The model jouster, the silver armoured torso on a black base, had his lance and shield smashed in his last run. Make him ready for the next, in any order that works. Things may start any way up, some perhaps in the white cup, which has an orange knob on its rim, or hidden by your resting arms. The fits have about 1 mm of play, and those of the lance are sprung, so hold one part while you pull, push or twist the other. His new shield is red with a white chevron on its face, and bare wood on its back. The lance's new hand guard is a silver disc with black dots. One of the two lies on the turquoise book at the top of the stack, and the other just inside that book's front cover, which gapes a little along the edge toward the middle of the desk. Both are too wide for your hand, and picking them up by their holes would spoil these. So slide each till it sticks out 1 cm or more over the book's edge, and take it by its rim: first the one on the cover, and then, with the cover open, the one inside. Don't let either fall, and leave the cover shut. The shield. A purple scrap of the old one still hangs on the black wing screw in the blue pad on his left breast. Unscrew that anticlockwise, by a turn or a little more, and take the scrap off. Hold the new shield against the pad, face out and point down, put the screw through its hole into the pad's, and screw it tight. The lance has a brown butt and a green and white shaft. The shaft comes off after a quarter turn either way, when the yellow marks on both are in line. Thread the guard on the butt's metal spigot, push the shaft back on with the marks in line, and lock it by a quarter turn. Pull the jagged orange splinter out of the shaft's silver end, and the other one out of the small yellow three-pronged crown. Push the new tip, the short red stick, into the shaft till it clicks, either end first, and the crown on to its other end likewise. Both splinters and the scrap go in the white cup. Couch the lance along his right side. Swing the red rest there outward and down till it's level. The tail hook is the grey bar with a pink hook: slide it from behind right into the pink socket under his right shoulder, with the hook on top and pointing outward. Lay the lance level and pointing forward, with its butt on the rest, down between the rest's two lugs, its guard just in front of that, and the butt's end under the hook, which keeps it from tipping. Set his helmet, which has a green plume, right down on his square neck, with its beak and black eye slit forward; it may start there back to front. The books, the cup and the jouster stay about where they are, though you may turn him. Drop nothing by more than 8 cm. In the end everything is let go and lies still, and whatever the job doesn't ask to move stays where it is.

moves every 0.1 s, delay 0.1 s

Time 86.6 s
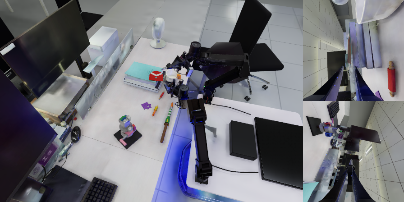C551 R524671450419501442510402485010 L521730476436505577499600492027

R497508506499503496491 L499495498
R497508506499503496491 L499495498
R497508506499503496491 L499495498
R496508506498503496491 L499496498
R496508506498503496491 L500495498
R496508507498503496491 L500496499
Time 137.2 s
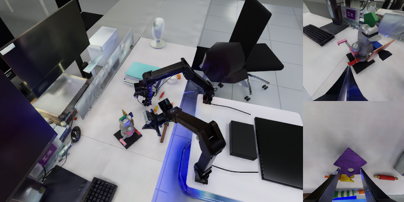C551 R496749444503600498531502595049 L485719373414547478475498597000

R542465524496511497490
R538471521496510497490
R532477519496509497490
R530481517496508497490
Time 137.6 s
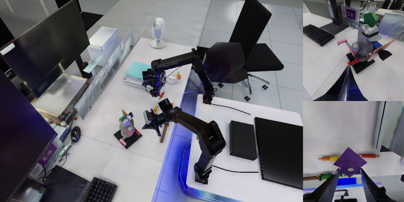C551 R510737454505600494543503590049 L485719373414547478475498597000

R520487510497505498490
R519488511497506499490
R523488516497508498490
R527483521496510498490
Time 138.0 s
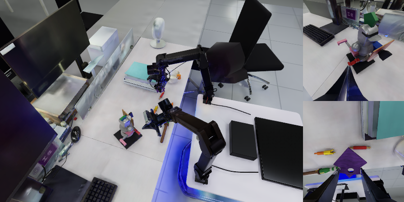C551 R518731460507599490550505587049 L485719373414547478475498597000

R519488514497507499490
R519491514496506498490
R522491518496508498490
R526488525495511498490
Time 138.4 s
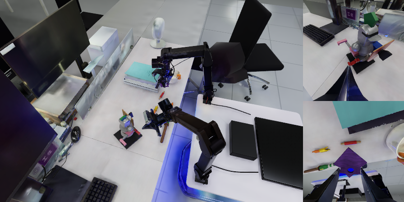C551 R526727467507599486559507580049 L485719373414547478475498597000

R518492515497507499490
R516495515496507499490
R518496521495508499490
R522494530494511499490
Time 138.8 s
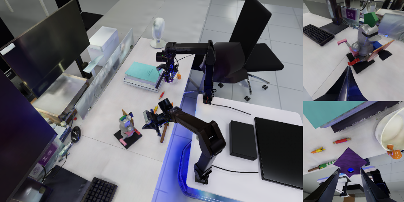C551 R533724476506598482568509573049 L485719373414547478475498597000

R516496518495507499490
R512500517495507499490
R512503523494510500490
R515504532493513499490
